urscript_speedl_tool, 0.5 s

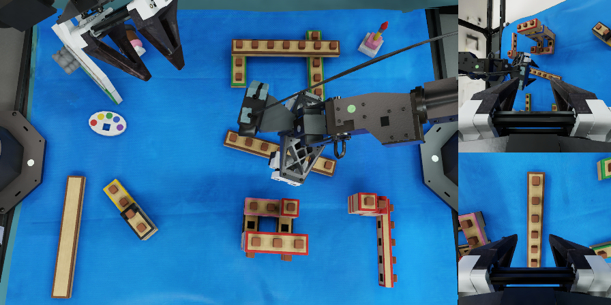R 102 705 179, -25 97 6, 26 1 96, 51. L -84 445 216, 46 65 -60, -82 57 -1, 51. Camera 770, 1 97 23, 100 -1 0

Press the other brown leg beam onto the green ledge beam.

speedl(in_tool([0.000, 0.001, 0.014, 0.01, 0.00, 0.01]), a=5) # right
rq_move(47) # right
speedl(in_tool([0.000, 0.000, 0.000, 0.00, 0.00, 0.00]), a=5) # left
rq_move(47) # left
